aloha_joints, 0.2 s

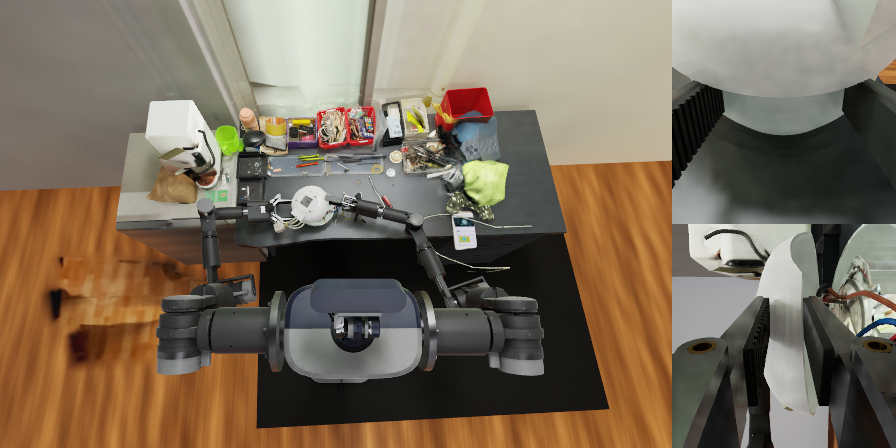R joints -82 85 71 -74 100 57 -11, 486 58 118, 26 96 -6, 1 -6 -100, 19. L joints -100 -91 79 -82 -75 93 89, 467 186 54, 14 -97 -21, -99 -14 1, 64. Camera -16 36 1355, 31 0 -95, 0 -100 1
[-1.739, -1.587, 1.375, -1.425, -1.313, 1.631, 1.559, 0.86, -1.439, 1.489, 1.234, -1.293, 1.743, 0.996, -0.198, 0.25]

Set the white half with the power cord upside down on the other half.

[-1.739, -1.587, 1.375, -1.426, -1.313, 1.631, 1.560, 0.85, -1.442, 1.487, 1.234, -1.299, 1.739, 0.991, -0.197, 0.22]
